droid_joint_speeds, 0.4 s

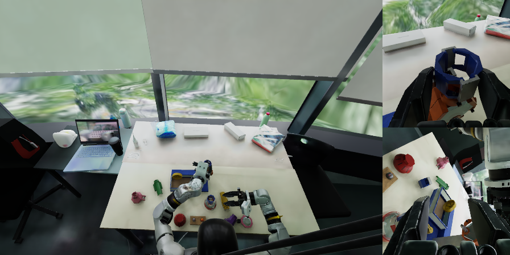R joints -43 -60 27 14 38 -54 75, 260 -79 203, 0 97 -26, 50 22 84, 38. L joints -69 34 -31 -4 -80 42 45, 422 8 233, 91 -33 -26, -34 -94 1, 40. Camera -73 66 1016, 70 4 -71, 6 -100 0

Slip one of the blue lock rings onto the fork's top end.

[0.00, 0.00, 0.00, 0.00, 0.00, 0.00, 0.00, 0.53, 0.04, 0.01, 0.00, 0.00, -0.01, -0.01, -0.01, 1.00]
